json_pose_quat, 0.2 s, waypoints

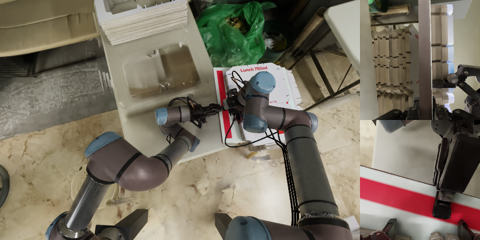R 623 -229 123, 0 13 -99, 94 34 4, 87. L 631 -196 119, 20 -96 -18, 3 -18 98, 17. Camera 325 -28 1036, 26 4 -96, 4 -100 -3
{"right": {"position": [0.623, -0.229, 0.123], "rotation": [0.039, -0.570, -0.819, -0.052], "gripper": 0.087}, "left": {"position": [0.631, -0.196, 0.119], "rotation": [0.637, 0.764, 0.073, 0.067], "gripper": 0.017}}

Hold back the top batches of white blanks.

{"right": {"position": [0.625, -0.249, 0.120], "rotation": [0.038, -0.572, -0.818, -0.049], "gripper": 0.088}, "left": {"position": [0.632, -0.194, 0.121], "rotation": [0.637, 0.764, 0.072, 0.068], "gripper": 0.000}}
